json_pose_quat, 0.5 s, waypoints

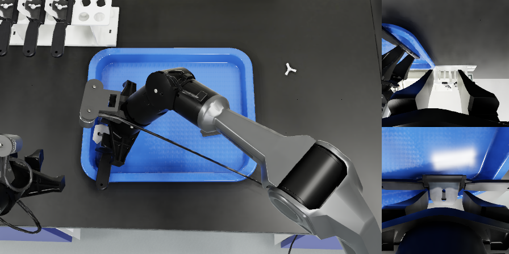R 283 163 45, -5 60 -80, -99 7 12, 54. L 217 280 118, 72 -8 -69, 10 100 -1, 38. Camera -3 0 846, 35 0 -94, 1 -100 0
{"right": {"position": [0.283, 0.163, 0.045], "rotation": [0.187, -0.632, 0.708, 0.253], "gripper": 0.054}, "left": {"position": [0.217, 0.280, 0.118], "rotation": [0.395, 0.042, 0.917, -0.026], "gripper": 0.038}}

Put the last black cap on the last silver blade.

{"right": {"position": [0.286, 0.143, 0.062], "rotation": [0.179, -0.605, 0.738, 0.241], "gripper": 0.052}, "left": {"position": [0.218, 0.280, 0.118], "rotation": [0.395, 0.040, 0.917, -0.027], "gripper": 0.039}}
